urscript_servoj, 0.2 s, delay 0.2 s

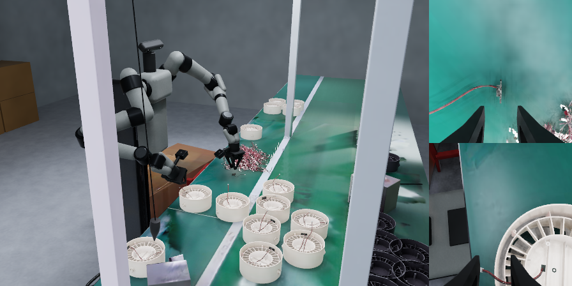R joints 59 58 55 -139 21 5 -79, 247 -243 101, 12 70 -71, 98 -18 -2, 24. L joints -48 43 -78 -104 -29 23 -63, 381 95 49, 0 0 -100, -82 58 0, 25. Camera 892 -1665 845, -31 89 -34, 94 33 0
servoj([1.0332, 1.0206, 0.9593, -2.4309, 0.3605, 0.0930, -1.3790]) # right
rq_move(186) # right
servoj([-0.8342, 0.7447, -1.3544, -1.8226, -0.5114, 0.4029, -1.0957]) # left
rq_move(183) # left

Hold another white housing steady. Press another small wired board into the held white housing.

servoj([1.0370, 0.9693, 0.9271, -2.4708, 0.3181, 0.1451, -1.3379]) # right
rq_move(183) # right
servoj([-0.8053, 0.7231, -1.3502, -1.7781, -0.5306, 0.3852, -1.0748]) # left
rq_move(182) # left
